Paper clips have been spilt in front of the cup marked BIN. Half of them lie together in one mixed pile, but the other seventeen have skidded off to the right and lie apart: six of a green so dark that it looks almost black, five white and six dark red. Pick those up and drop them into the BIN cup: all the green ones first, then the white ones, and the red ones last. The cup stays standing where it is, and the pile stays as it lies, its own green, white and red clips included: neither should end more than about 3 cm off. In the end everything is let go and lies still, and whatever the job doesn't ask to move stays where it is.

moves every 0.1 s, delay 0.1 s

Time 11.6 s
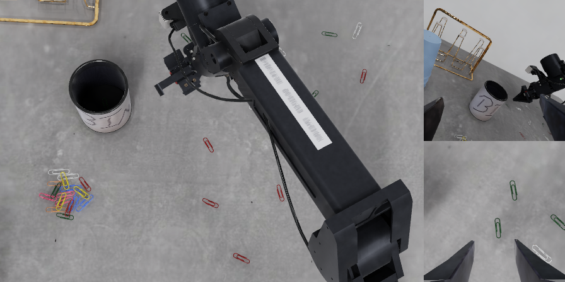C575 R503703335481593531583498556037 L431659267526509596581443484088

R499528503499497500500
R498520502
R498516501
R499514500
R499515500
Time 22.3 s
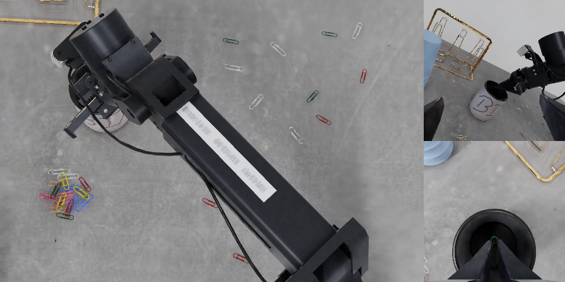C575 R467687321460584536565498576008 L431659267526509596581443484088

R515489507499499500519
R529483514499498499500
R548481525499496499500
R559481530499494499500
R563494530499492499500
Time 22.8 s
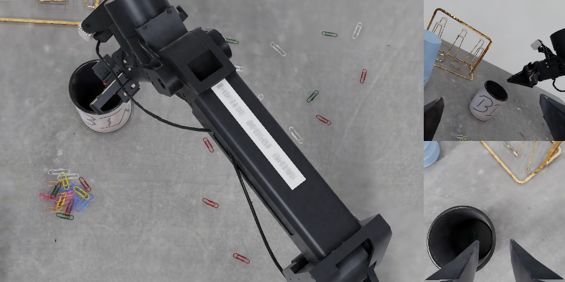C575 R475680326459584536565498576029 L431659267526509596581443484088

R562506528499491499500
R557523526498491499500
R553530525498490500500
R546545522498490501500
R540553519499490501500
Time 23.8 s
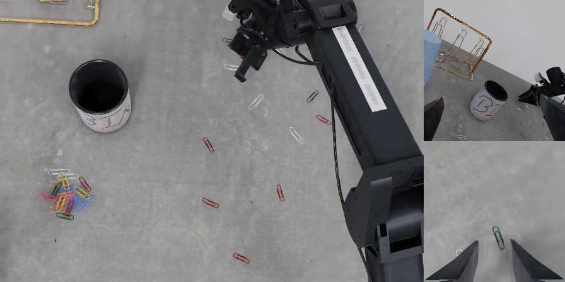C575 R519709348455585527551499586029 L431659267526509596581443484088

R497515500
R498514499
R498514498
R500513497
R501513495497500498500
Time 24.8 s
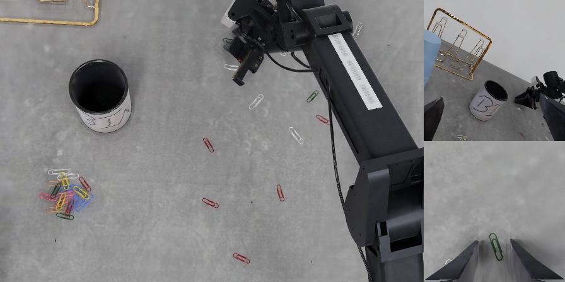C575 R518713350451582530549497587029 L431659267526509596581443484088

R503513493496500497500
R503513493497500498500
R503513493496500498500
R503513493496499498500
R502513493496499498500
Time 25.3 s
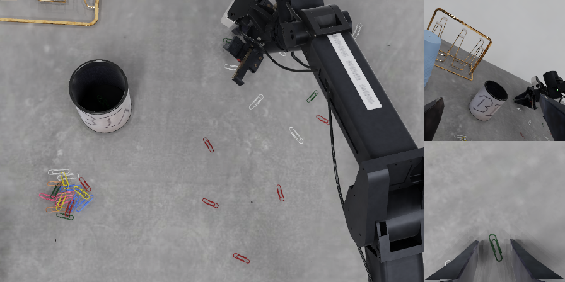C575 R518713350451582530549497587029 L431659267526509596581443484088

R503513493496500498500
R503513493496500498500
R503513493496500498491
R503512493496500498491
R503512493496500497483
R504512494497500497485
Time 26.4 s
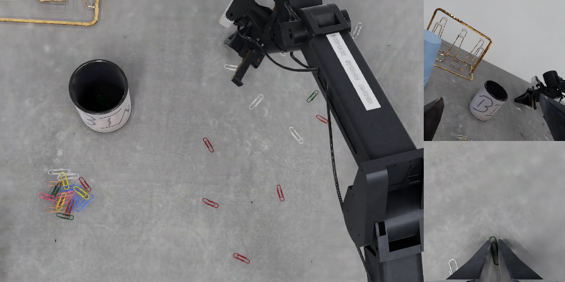C575 R517713349452583529549498587007 L431659267526509596581443484088

R484434488499513501494
R467434481500517502494
R459445474499519502494
R451460469498522502494
R448469468498524502494
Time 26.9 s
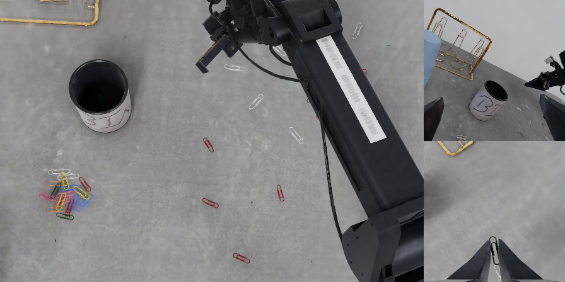C575 R505684342460582540568497573007 L431659267526509596581443484088

R444483466499524502494
R442493466500524501494
R444506468500522501494
R447517470500520501494
R465523478499516500494
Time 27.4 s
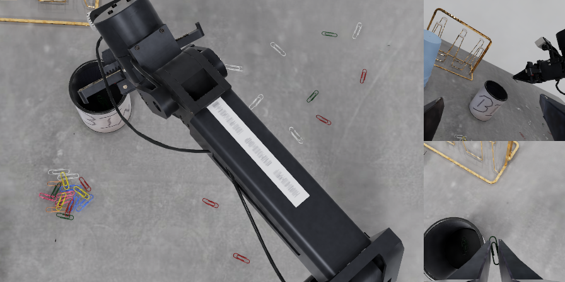C575 R476679326473581552587498549007 L431659267526509596581443484088

R481520488500512500494
R493511496500507500494
R496507499501504500494
R498505499
R498502499
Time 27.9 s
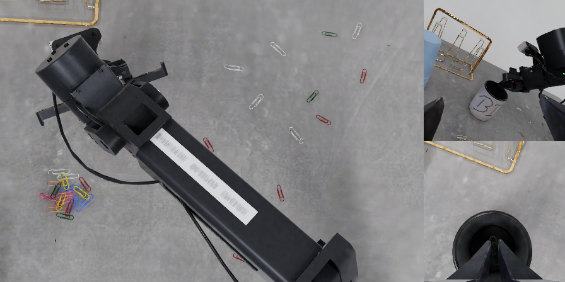C575 R468685321479581554593499537007 L431659267526509596581443484088

hold
R502501502
R502502501
R502502501
R502502501
R502502501
R502502501
R502502501
R502501501
R502501501
R501501501
hold
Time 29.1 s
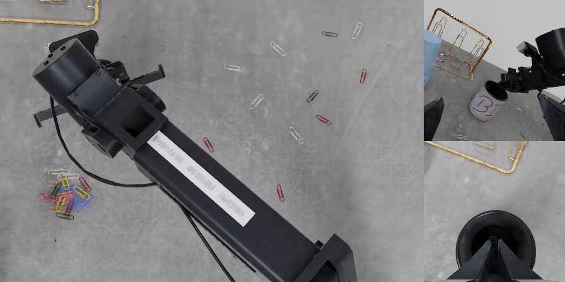C575 R467686320479581555593499537007 L431659267526509596581443484088

R502502500
R502502500
R502501500
hold
hold
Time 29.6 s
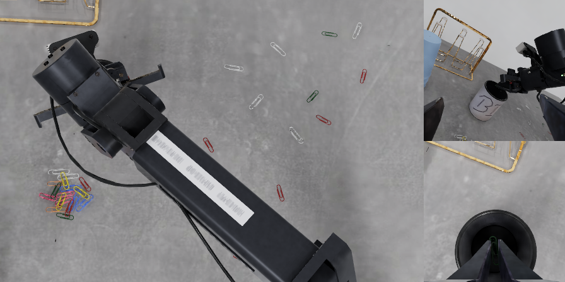C575 R467686320480581555593498537007 L431659267526509596581443484088

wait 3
R501498500500500499526
R501496500500500499526
R518490501498504499520
R535487502495508498500
R557482504491515497500
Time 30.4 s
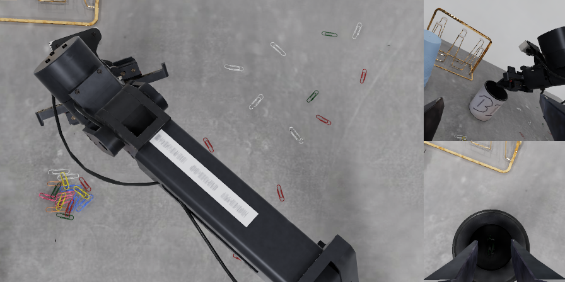C575 R470684321482582554594498535031 L431659267526509596581443484088

R568480505489520497500
R574489502485524498500
R576496501483526498500
R575506499482527500500
R574513498481528501500
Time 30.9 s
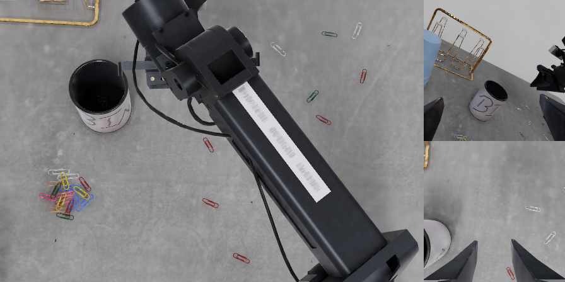C575 R503677325502591541600498500031 L431659267526509596581443484088

R572521498481528503500
R570525498482529505500
R565535497483528506500
R560541497484526507500
R548549499487522508500
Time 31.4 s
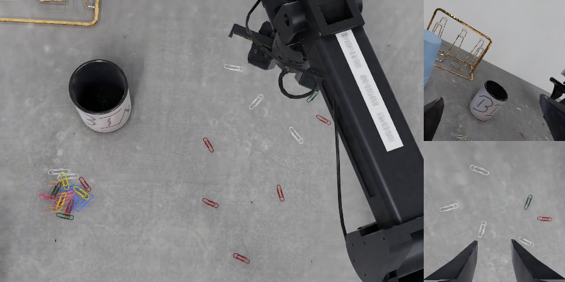C575 R538687326509599513590497456031 L431659267526509596581443484088

R538554500490520508500
R520550500493514506500
R508542500496509505500
R499530500499504503500
R498523500
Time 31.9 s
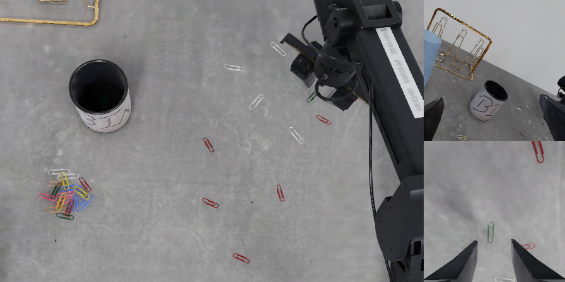C575 R552709326503600499576497436031 L431659267526509596581443484088

R498517500
R498515499
R498509498
R499509499
R498509499
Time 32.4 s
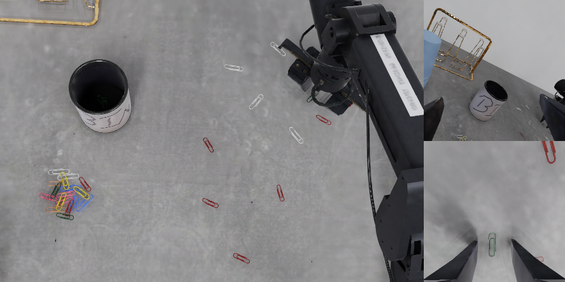C575 R552713326502600500576498435031 L431659267526509596581443484088

R498509499
R499509498
R499509498
R499509498
R499509498
R499508498498500500491
R498508498498500500491
R499508497498500500482
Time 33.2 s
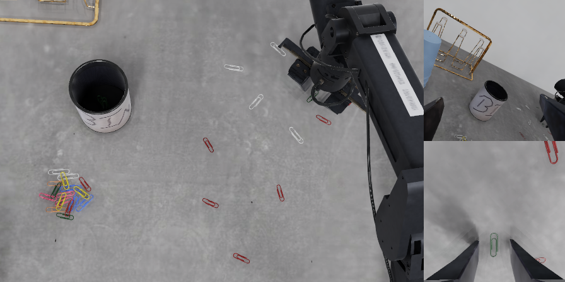C575 R552713327501600500576499435026 L431659267526509596581443484088

R500508497498500500484
R500508496498499500487
R500508495497499500491
R500491495498498499494
R500473495498497498495
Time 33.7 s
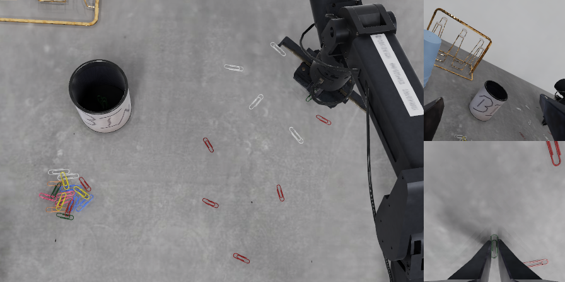C575 R551713327501600501576500435006 L431659267526509596581443484088

R489452495502491496495
R478440494505486494495
R460443492508482492495
R452452491508480492495
R445463491510479492495
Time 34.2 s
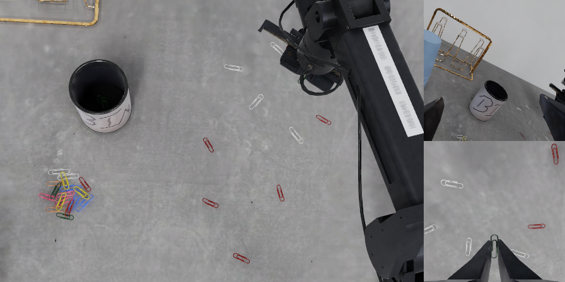C575 R541691327507599512586500448006 L431659267526509596581443484088

R443469492511478492495
R439476493514477493495
R436481494515476494495
R434488496516477496495
R433491497516477497495
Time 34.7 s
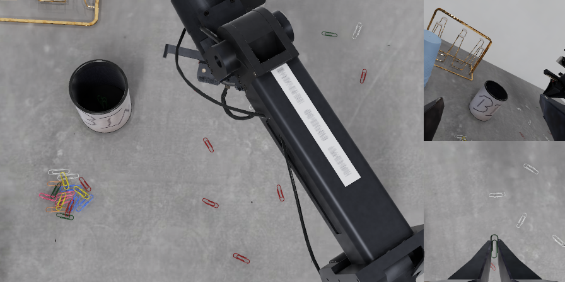C575 R511679323507593535598499482006 L431659267526509596581443484088

R432498498516478498495
R432503498516479499495
R435514498514481500495
R437519498512483501495
R454517500509488501495
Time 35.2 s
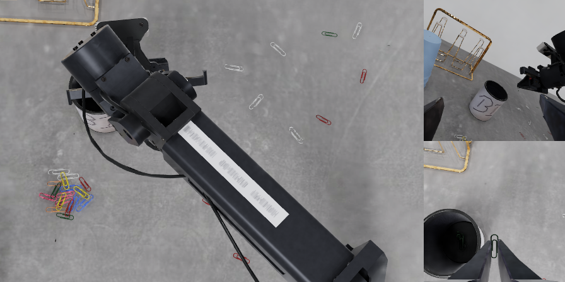C575 R479681321493583556599498515006 L431659267526509596581443484088

R470513501506492501495
R484507502504496500495
R489506502
R494505500
R496502499
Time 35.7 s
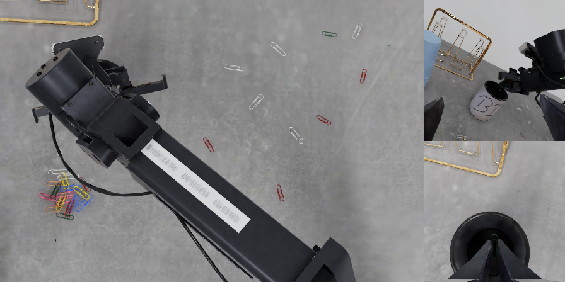C575 R468685321487578561597498524006 L431659267526509596581443484088

hold
hold
hold
hold
hold
hold
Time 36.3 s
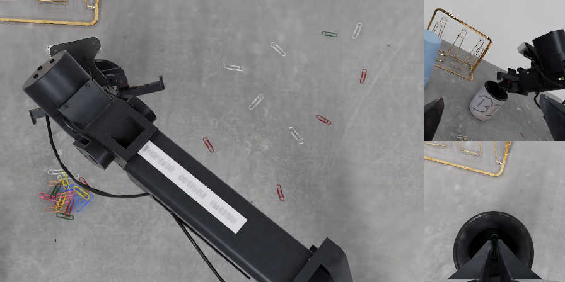C575 R467686321486578561597498524006 L431659267526509596581443484088

hold
hold
R500499500500500500540
R500498500500500500540
R517491506499501500534
R534485511497502499515
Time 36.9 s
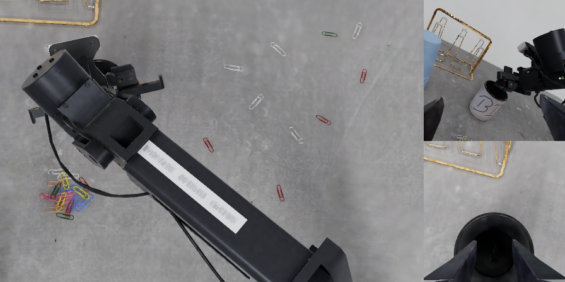C575 R467685321486578561597498525034 L431659267526509596581443484088

R555479520496505500500
R566478523495506500500
R570487523493506499500
R570494522492506499500
R569502520492506499500
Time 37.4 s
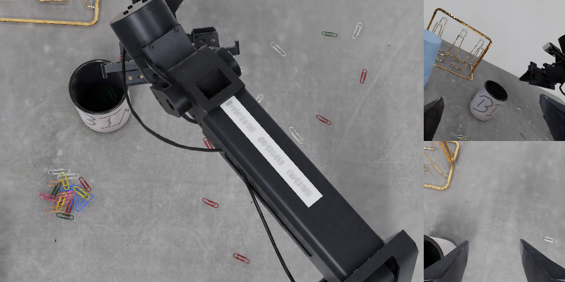C575 R495678332494582557599497515048 L431659267526509596581443484088

R568505520492506500500
R568510521492506501500
R567514521491507501500
R565523520491507500500
R564528519491506500500
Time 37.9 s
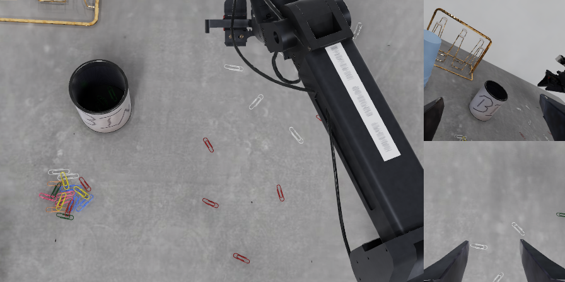C575 R529681344502588548600498501048 L431659267526509596581443484088

R559534518492505501500
R557539518493505502500
R546546514494505502500
R534549512495504502500
R516542508497501502500
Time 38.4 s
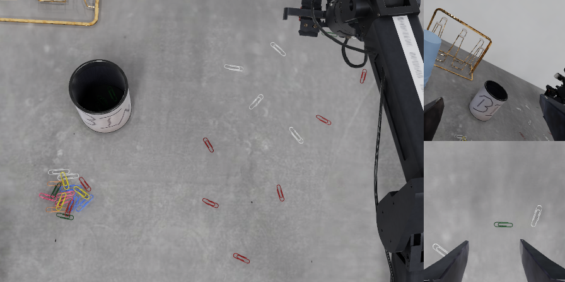C575 R558700352507593537599496490048 L431659267526509596581443484088

R505535504
R499523503
R497517503
R497514502
R498513501
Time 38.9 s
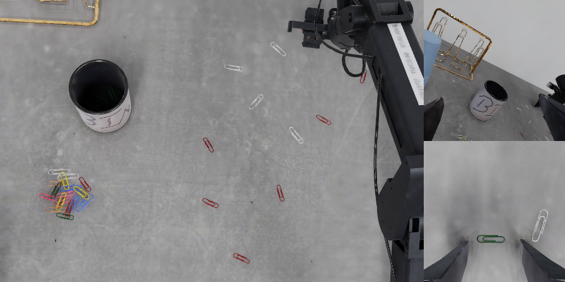C575 R561713354506593535599497490048 L431659267526509596581443484088

R498513498
R498512495
R499512494497501501500
R499512493496501501500
R499512494496500501500
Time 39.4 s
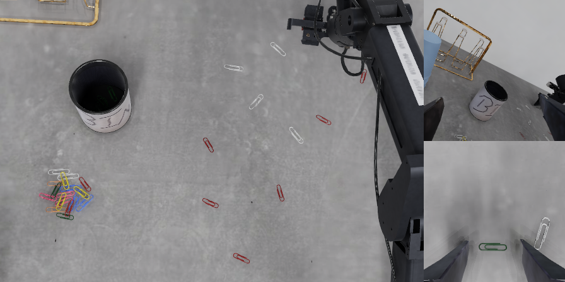C575 R561713355506592538599498490048 L431659267526509596581443484088

R499512493496500501500
R499512493496500501500
R499512493496500501500
R499512493496500501491
R499512493496500501491
R500512492496500500482
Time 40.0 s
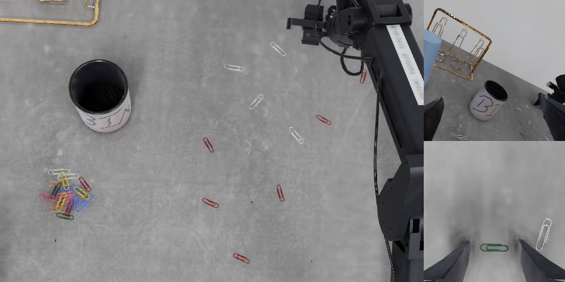C575 R560713356505592538599499490043 L431659267526509596581443484088

R501511492496500500482
R502511492495501500482
R503511491495501500483
R503494491496500499483
R502477491496499499491
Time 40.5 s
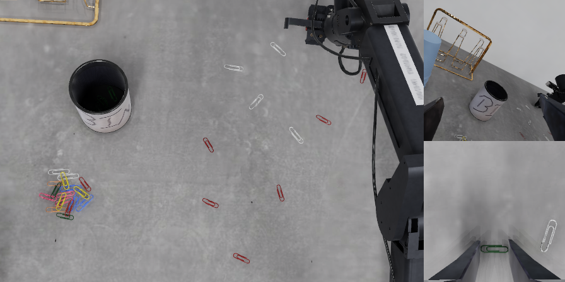C575 R559713356505592538600499491026 L431659267526509596581443484088

R490456489498495500491
R476442489502492501491
R458445483502489501490
R446454480502487501490
R440465476502485501490
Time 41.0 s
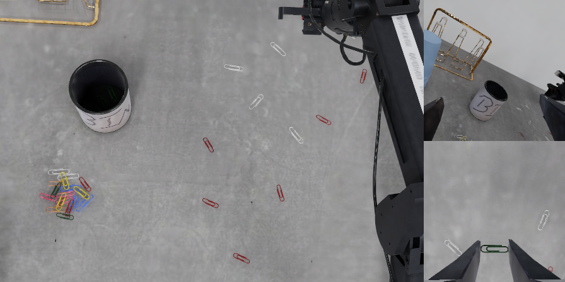C575 R550693351502592540600498500026 L431659267526509596581443484088

R441470476502485501490
R440474476503485501490
R438479476503485502490
R436484476504485502490
R435487476504485502490
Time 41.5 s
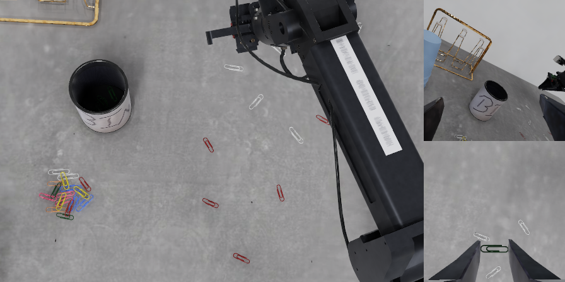C575 R521681340491590543597498524026 L431659267526509596581443484088

R435491477505485502490
R435493477505485503490
R435498478504486503490
R435503478504487503490
R438513478503489502490
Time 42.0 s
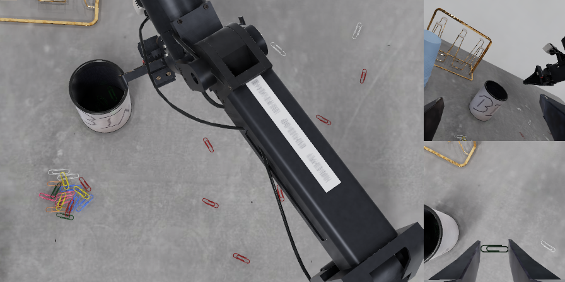C575 R490678329478586545589498547026 L431659267526509596581443484088

R441517480503490502490
R457515487502493502490
R472511492501495502490
R486506497
R490503499
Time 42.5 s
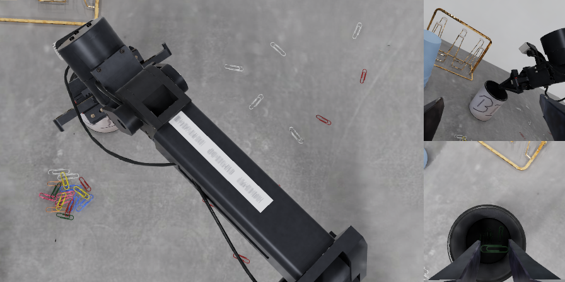C575 R469686321471585544581497558026 L431659267526509596581443484088

R493501499
R496501498
hold
hold
R499497501
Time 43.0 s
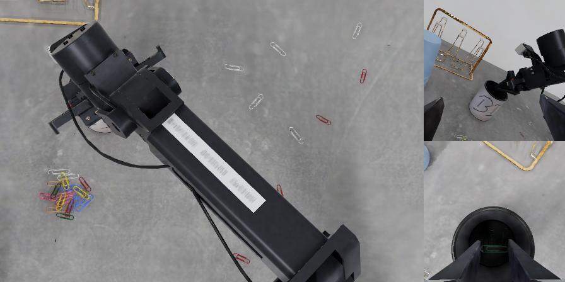C575 R467687320471585544581497559026 L431659267526509596581443484088

R499497500
R499497500
R499498500
R499498500
hold
hold
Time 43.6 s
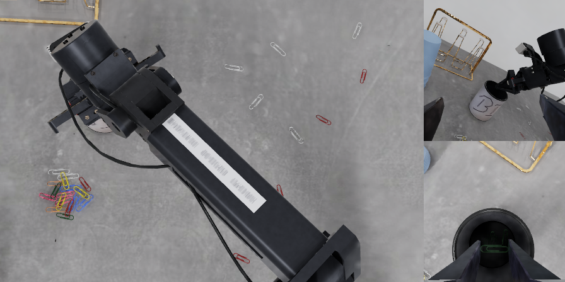C575 R467687320470585544581497559026 L431659267526509596581443484088

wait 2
R500498499500500501514
R500497499500500501510
R513488504500496501507
R526479509500492501500
R547475516500485500500
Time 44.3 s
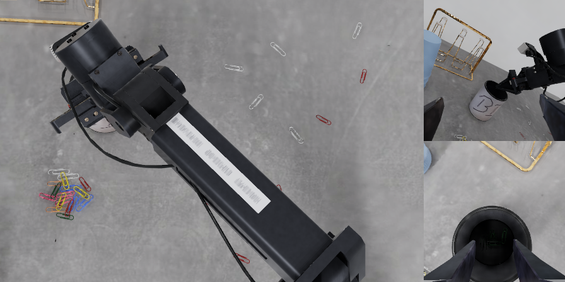C575 R469684321469585543580499560036 L431659267526509596581443484088

R559478519500480499500
R563493518500474499500
R562506516500471500500
R557522513500469500500
R553530512500468500500
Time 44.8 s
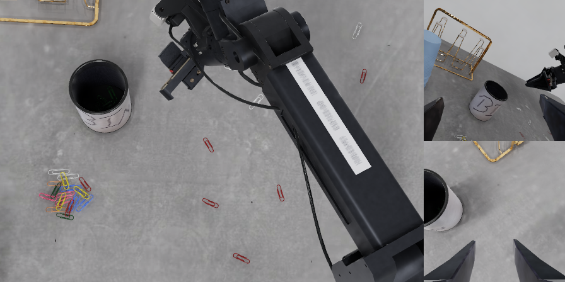C575 R496679331459584534562499578036 L431659267526509596581443484088

R544545509499469501500
R537554506499470501500
R523553501500475501500
R513549499500479502500
R502537497500486503500
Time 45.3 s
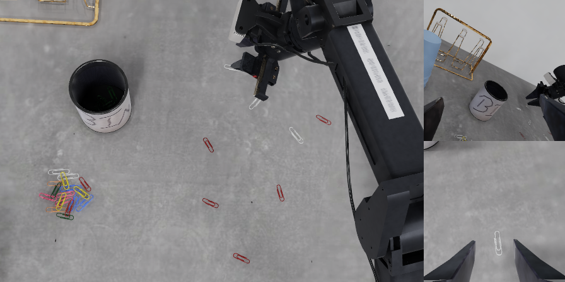C575 R519702337449585513523499597036 L431659267526509596581443484088

R498530497500491503500
R496519498500495502500
R496515498500497502500
R496513497
R496512497
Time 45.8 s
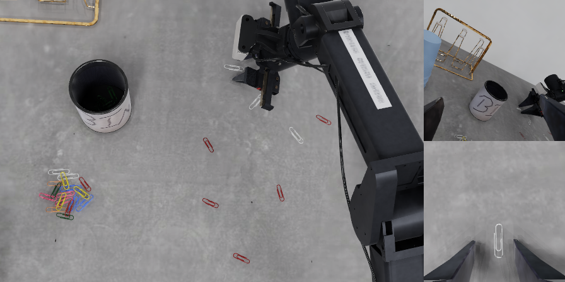C575 R520713337447585509514499599036 L431659267526509596581443484088

R498512496
R500511496
R500511495
R501511495498499498500
R501511495498499498500
R501511495498499498500
R501511495498499498500
R501511495497499498500
R501511495497499498491
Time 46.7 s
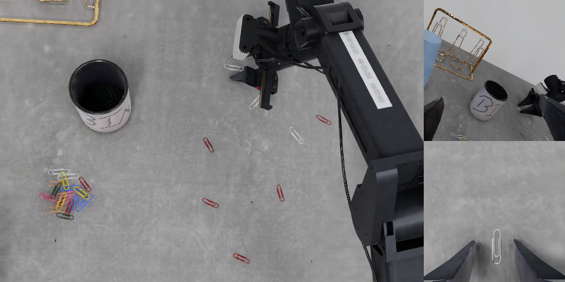C575 R519713338445583509513498599036 L431659267526509596581443484088

R501511494498499498491
R501511495498500498482
R502510496498500497482
R503510497498500497485
R503510497498500497489
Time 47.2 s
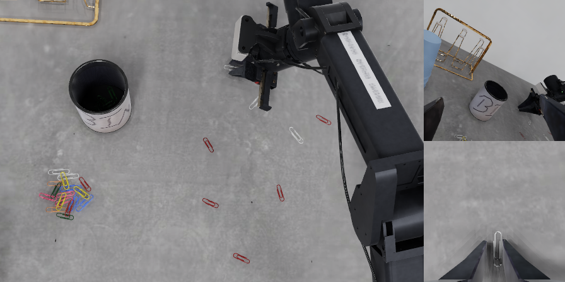C575 R519713337444582509513498599015 L431659267526509596581443484088

R504510496498500497491
R504510496498500497494
R504492496498501497495
R503475496498503497495
R494452494498510499494
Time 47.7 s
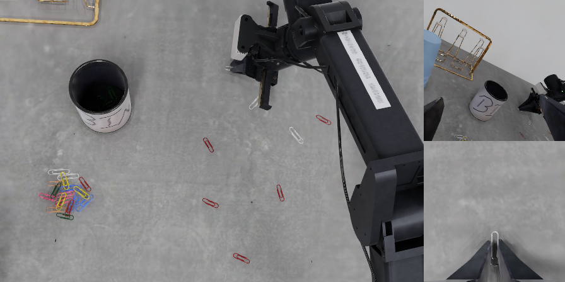C575 R519712337446584509514498599007 L431659267526509596581443484088

R483435492499515501494
R468436487499521502494
R459445483497524501494
R449458482497527501494
R444466481498528501494
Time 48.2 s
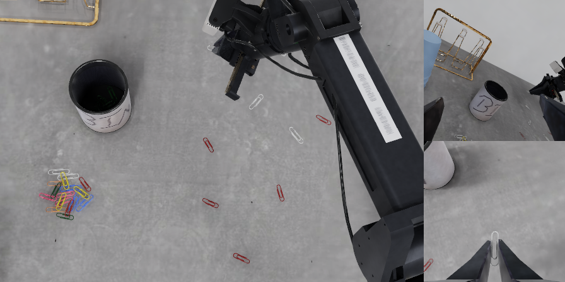C575 R507685333452584524540497592007 L431659267526509596581443484088

R439480480499529501494
R437490481499529501494
R439506483499526501494
R443518483499524501494
R462523489498518501494
